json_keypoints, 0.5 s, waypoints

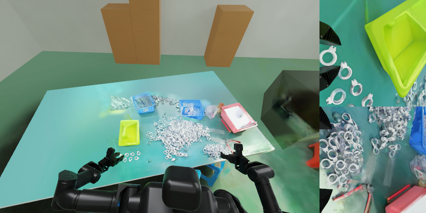R 406 -436 127, 67 6 -74, 9 -100 0, 94. L 364 453 30, 65 -30 -70, -42 -91 0, 37. Camera -60 77 1196, 66 4 -75, 6 -100 0
{"right": {"points": [326.0, -443.4, 216.3, 401.0, -379.2, 127.3, 411.0, -493.2, 127.1]}, "left": {"points": [286.5, 488.8, 114.1, 352.2, 427.1, 29.9, 375.9, 478.6, 29.7]}}

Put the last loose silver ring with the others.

{"right": {"points": [326.0, -443.2, 216.3, 401.0, -379.1, 127.1, 411.0, -493.1, 127.1]}, "left": {"points": [286.0, 491.2, 103.7, 348.5, 423.9, 19.0, 377.8, 487.2, 19.0]}}
